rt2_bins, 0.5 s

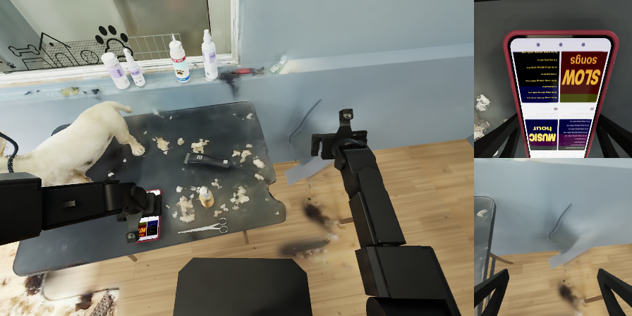R 598 -259 180, 82 -6 -56, 1 -99 12, 99. L 400 323 18, -1 -1 -100, -16 99 -1, 82. Base. Camera 217 26 709, 50 0 -87, 1 -100 0

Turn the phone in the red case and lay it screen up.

0 128 128 128 128 128 128 1 130 128 126 130 128 125 149 128 128 128
